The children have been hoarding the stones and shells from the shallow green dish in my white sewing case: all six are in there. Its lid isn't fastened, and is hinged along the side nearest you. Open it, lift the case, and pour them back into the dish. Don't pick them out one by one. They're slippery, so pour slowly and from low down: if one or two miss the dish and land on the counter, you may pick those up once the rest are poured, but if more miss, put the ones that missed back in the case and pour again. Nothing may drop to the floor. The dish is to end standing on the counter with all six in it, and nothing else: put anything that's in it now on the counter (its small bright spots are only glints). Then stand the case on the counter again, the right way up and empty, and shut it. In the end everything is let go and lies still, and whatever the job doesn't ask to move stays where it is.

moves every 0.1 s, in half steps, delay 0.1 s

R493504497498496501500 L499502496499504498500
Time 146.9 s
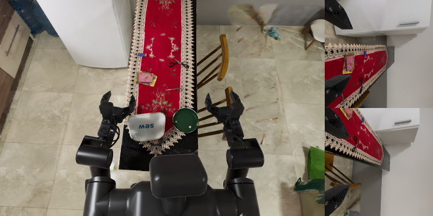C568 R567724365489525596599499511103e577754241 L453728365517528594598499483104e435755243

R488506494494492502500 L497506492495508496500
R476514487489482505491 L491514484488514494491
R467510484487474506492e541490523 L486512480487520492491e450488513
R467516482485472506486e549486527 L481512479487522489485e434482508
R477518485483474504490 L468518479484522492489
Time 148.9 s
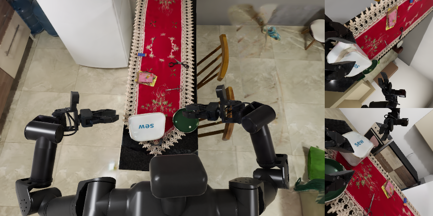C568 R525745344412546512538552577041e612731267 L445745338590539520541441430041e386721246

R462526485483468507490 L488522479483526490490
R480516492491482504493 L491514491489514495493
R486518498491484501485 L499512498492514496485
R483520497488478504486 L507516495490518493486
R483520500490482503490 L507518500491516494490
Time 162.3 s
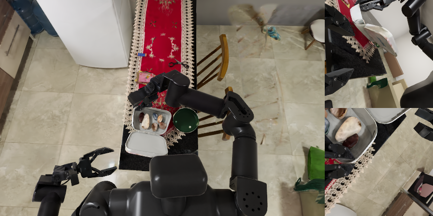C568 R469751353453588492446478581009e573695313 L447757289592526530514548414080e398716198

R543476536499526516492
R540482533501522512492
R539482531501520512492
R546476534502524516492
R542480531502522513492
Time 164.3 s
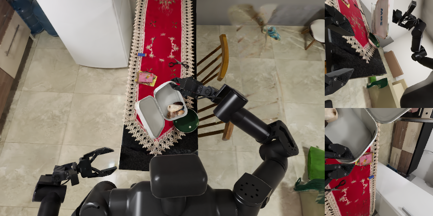C568 R515732380440555559539456581009e613710287 L447757289592526530514548414080e398716198

R559484507514532512492
R558484505515532511492
R553482502517532510492
R552486497516532508492
R548486495516530508492
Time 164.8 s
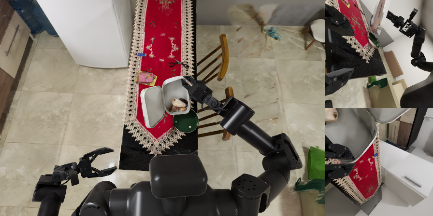C568 R530728382457540581564450558009e617718277 L447757289592526530514548414080e398716198

R543486494516530508492e487548465
R523492494509518506492e485538479
R516492491510516503492
R525486494514522502492
R521486492512520504492
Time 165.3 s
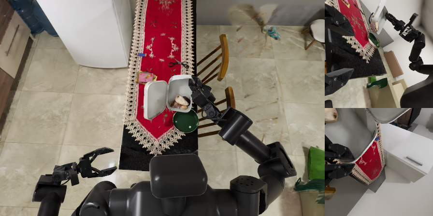C568 R538726381474529592576447537009e614726271 L447757289592526530514548414080e398716198

R516490491510516503492
R515488494510514503492
R513490494510514503492
R513490494511516502492
R507494495506508501492
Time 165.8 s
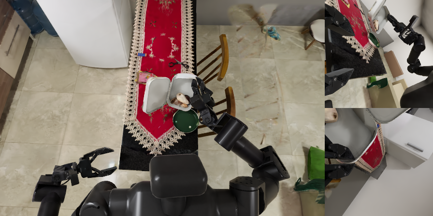C568 R542724379488520597581446522009e611732268 L447757289592526530514548414080e398716198

R501496494504506502492
R509490496506508501492
R505492497506506501492
R502494499
R500494500
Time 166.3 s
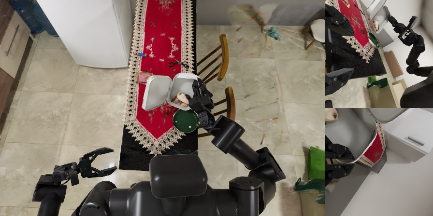C568 R543724378491519598582446517009e608734267 L447757289592526530514548414080e398716198

R501494502
R501494502
R503494500
R503496500
R501496502
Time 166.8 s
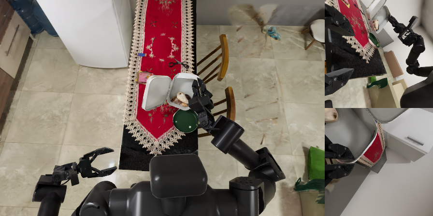C568 R543724378492518598583446517009e609734266 L447757289592526530514548414080e398716198

R501496502
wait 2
R500498497503500500492
R501498492507498500492
R501504480512498496492
R499512471517496496492
R496514466518496497492
R500520466518496497492
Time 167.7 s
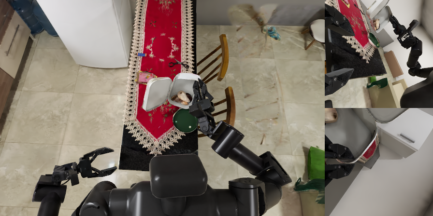C568 R543721374491503600582443509009e614732260 L447757289592526530514548414080e398716198

R498518467518496497492
R502522469517498496492
R500520473512498496492
R499518478509498499492
R501514480509500499492
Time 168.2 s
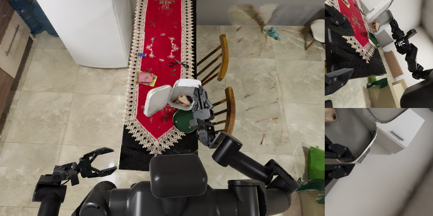C568 R543721367488487598581441502009e619729252 L447757289592526530514548414080e398716198

R502512482509500499492
R500512483509500499492
R500510483510500500492
R501512480510500500492
R501512480509500499492
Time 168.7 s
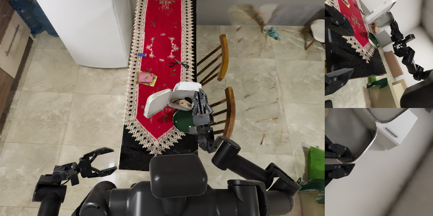C568 R543721363488476596581442495009e620729249 L447757289592526530514548414080e398716198

R500512483509500499492
R500510483509500499492
R502510482509500499492
R501510480509500499492
R501510480509500499492
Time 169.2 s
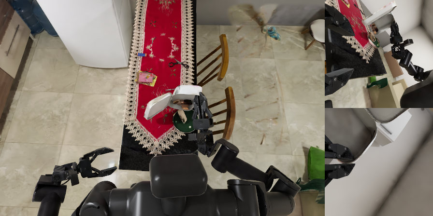C568 R543721358488466593581442489009e620729247 L447757289592526530514548414080e398716198

R499510481510500500492
R500510483510500500492
R500510483507500500492
R500508483507500500492
R501508480510500500492
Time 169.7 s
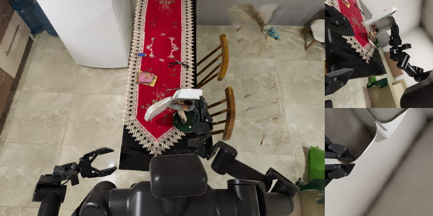C568 R543721353488457589581444484009e619730246 L447757289592526530514548414080e398716198

R500510483510500500492
R498512484507500500492
R499508488504500499492
R499508488504500499492
R501508487507500500492
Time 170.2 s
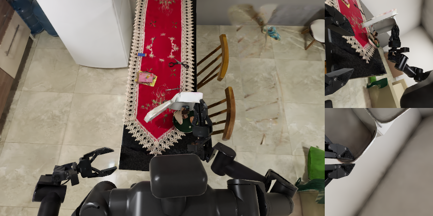C568 R543721350488449585581445479009e619731245 L447757289592526530514548414080e398716198

R500512490
R499512496502500499492
R499508496e494508492
R500508497e494508492
R502508499
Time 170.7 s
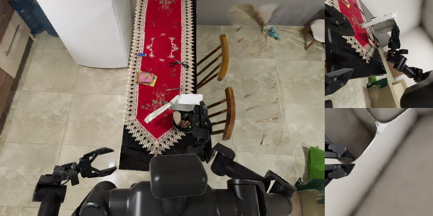C568 R544722348488446584581446477009e618731245 L447757289592526530514548414080e398716198

R500506500
R500506500
R500506500
R500504500
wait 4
R498496504497498500492
R496490508494494499492
R494474516484484499492
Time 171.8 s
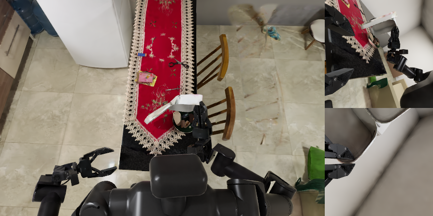C568 R543722349486449585581445480009e620729245 L447757289592526530514548414080e398716198

R492462523479476498492
R487458524480474497493
R481468526478474496492
R477478523475472493492
R473482521479472491493
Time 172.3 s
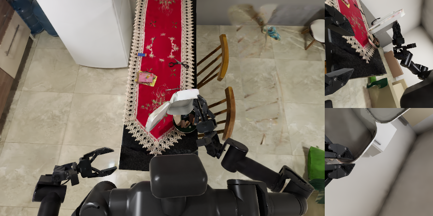C568 R538718355464472589580442514009e628717247 L447757289592526530514548414080e398716198

R472488522479474491493
R469488522479474491492
R465486520480472489493
R462486519481472487493
R461490521480474485492
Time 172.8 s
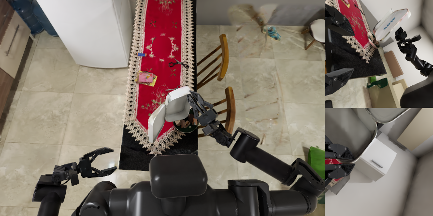C568 R529719360440496580566442547009e631709253 L447757289592526530514548414080e398716198

R461492521482476486493
R456492517482474486493
R453496516481474484493
R449494514484474484493
R446498511486474483493
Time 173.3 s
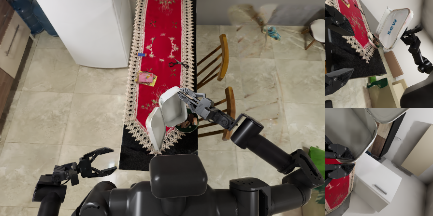C568 R517722362424521561543445572009e628710263 L447757289592526530514548414080e398716198

R444502508484474482493
R443504506486474480493
R441506503488474479493
R438510500488472479493
R438512495489472478493e441498576
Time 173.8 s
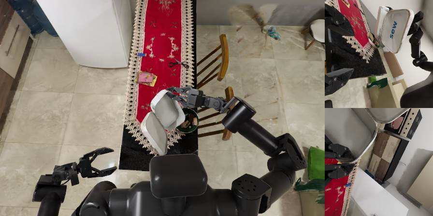C568 R503726362418544537513452587009e617712280 L447757289592526530514548414080e398716198

R438516495488474476493
R436518489490474475493
R436520489491472474493
R438524485491472474493
R438526482494472475493
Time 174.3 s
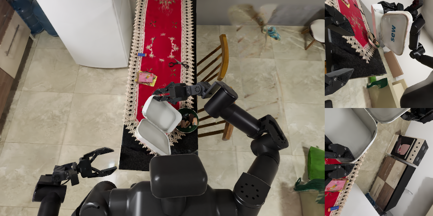C568 R487733358424564511481462590009e601709298 L447757289592526530514548414080e398716198

R441530478496472473493
R441532478496472473493
R441532476498472472493
R444534473499474471493
R446536469501474470493
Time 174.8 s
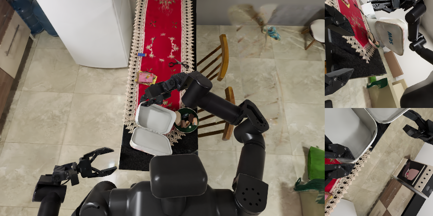C568 R473742351442581491451473583009e582702309 L447757289592526530514548414080e398716198

R446538469502472472493
R468522483501482484493
R474524484503486483493
R468536479503480476493
R462548471503480480493 L510500503
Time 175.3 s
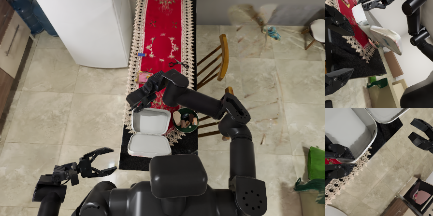C568 R463750344462591483431484571009e566697313 L447757289592526530514548414080e398716199

R478552486504488488493 L519500506500502500500
R495540496500496493493 L516498506
R498534497 L521498509502504499500
R501532502 L527500510501506502500
R503534500 L530498511
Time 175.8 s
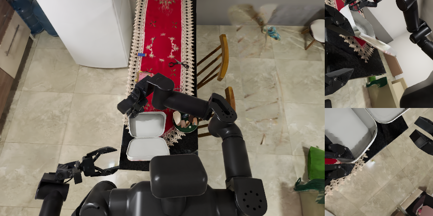C568 R460760343468593482427487567009e556698313 L452757290593526527512548413080e398717199

R502528499 L524496510502504499500
R502522499 L519496506
R502514499 L512498506
R503514500 L512498506500502500500
R501514502e498494501 L515498507
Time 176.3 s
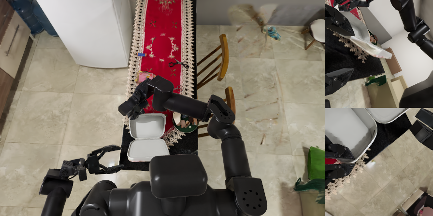C568 R460764343468593482427487567009e556700313 L456757292593526525510548413080e398719201

R503516500e498494501 L516498506503504500500
R504512502 L513498505
R501506502 L506498505
L502500503
hold
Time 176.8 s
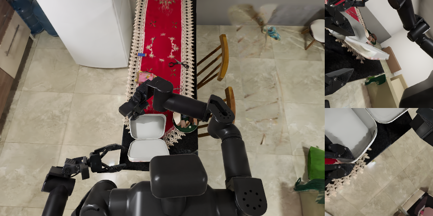C568 R460767343468593482427488567009e556699313 L459757292594526523508549413080e398719202

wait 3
L510498503
L522498504
L542490507496500498500
L554484511493498497500
L544468520490498497492
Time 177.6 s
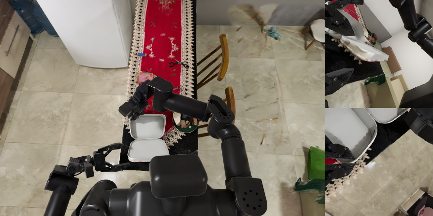C568 R460767343468593482427488567009e556699313 L466756294593527524509546412080e397720203

L525458529487496495492
L509456540487496495489
L502460545488498496493
L499466547492498499493
L498472546494500499500
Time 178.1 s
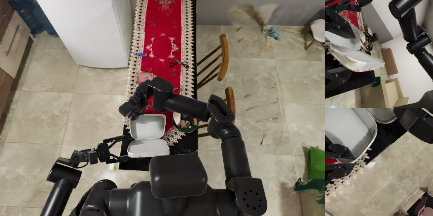C568 R460767343468593482427488567009e556699313 L469747304594526524514534407068e394719208

L497482541497500500495
L498490538497500500500
L497494537494498499495
L498496538494498499500
R500500500500500500519 L498500536488496496500
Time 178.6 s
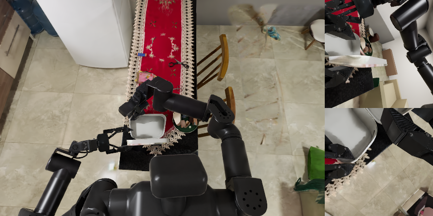C568 R460767343468593482427488567009e556699313 L468745314594526524516529406062e389719216

R500500500500500500519 L498502536479494495500
R501478502500500500516 L498504531473492492500
R501456502500500500506 L498506531468492493500
R512440521501504502500 L499508526470492492500
R527440537498508501500 L499508523474494494500
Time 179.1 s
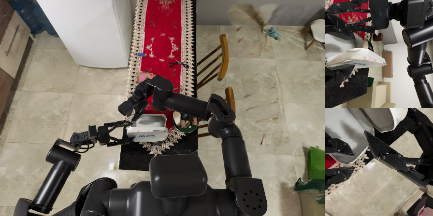C568 R461761343468593482427488568026e557697313 L467746322594526524524504403061e386718223

R531448544498510501500 L498508518477494495500
R535456546498512501500 L498506518479494495500
R544462548498512501500e528472505 L500508517477494495500
R549464551498514501500 L500510517477494495500
R561472540498514501500 L497510517479494495500
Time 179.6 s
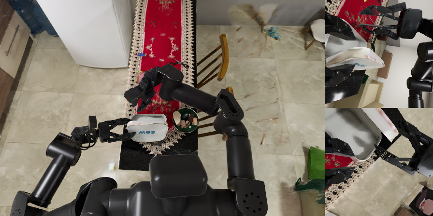C568 R470750354465592482434490575026e564692314 L467749326594526524529482406061e384717229

R569480522497514502500 L497512517477494495500
R575482516497514502500 L497512517477494495500
R573484512496512501500 L499510516479494495500
R573486509496512501500 L499512516478494493500
R573486509498514501500 L499514516477494495500
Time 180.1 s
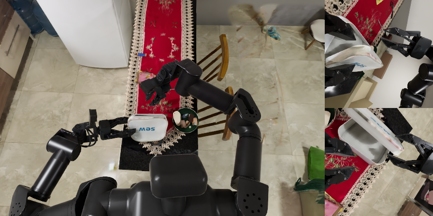C568 R488747358463591483444492582026e578690313 L467752329594525524532461414061e383716233

R546490506498508501500 L498508511486496498500
R547492504498508501500 L497504510490498497500
R559490500497510502500 L494510509485496496500
R576488507497514502500 L491514511482496496500
R547492504498508501500 L493506507490498497500
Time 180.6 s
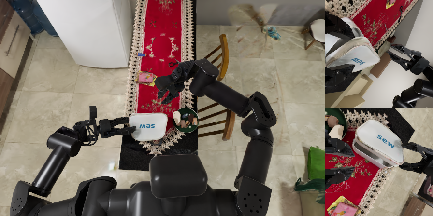C568 R503744359460590485452493587026e590689309 L466756332594526523534447422061e383716237

R545496490497508500511 L481500504
R557496479496510501511 L466500500497498500500
R572496481497512502508 L454504501496498501500
R544498489498508501500 L472504498
R544498486498508501511 L464494498
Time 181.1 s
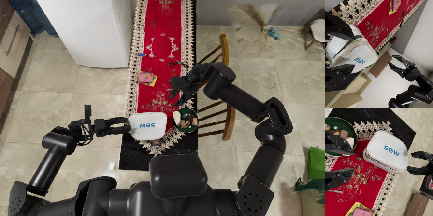C568 R516744356458590485459496591036e603690303 L459756333594526523534445424061e382715237

R555498478498510501510e549512465 L452482495
R575498478497514500508e558512454 L439480497
R544500483498508501500 L463488497
R541498485498508501511 L479494498
R546498482498508501510 L487492495
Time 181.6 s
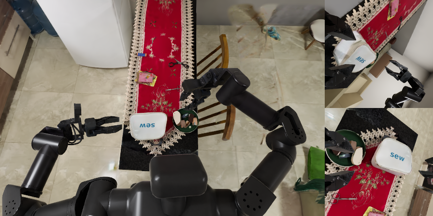C568 R528744351457589487467498594048e613691296 L449752332594526523534445424061e381711236

R553498485498510501508 L486490498
R541498485498508501500 L489492498
R532500490 L489494498
R526498491500504500505 L493496497
R521498492498504501505
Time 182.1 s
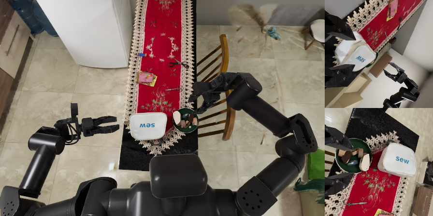C568 R538744348455589488472499596056e619690289 L446750332594526523534445424061e380710235

R518498494
R517500496500504500500
R514498495
R514498495
R514498495500502500500
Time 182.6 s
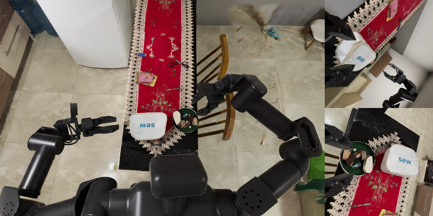C568 R542744347455589489475499597059e622690286 L446750332594526523534445424061e380710235

R508498497
hold
hold
hold
hold
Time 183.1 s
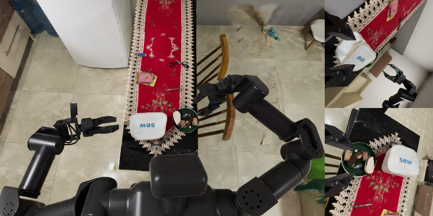C568 R543743347455588489476500597059e623690285 L446750331594526523534445424061e380710235

hold
hold
hold
hold
hold
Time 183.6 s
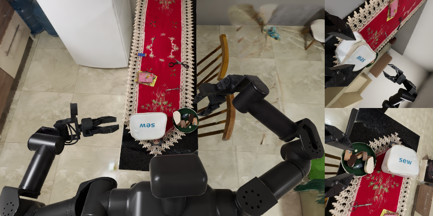C568 R543743346455588489476500597059e623690285 L446750331594526523534445424061e380710235

hold
hold
hold
hold
hold
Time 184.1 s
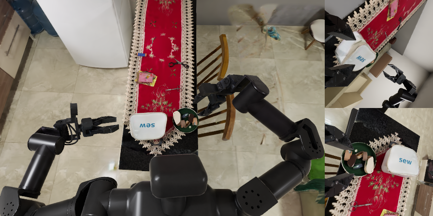C568 R543743346455588489476500597059e623690285 L446750331594526523534445424061e380710235

done
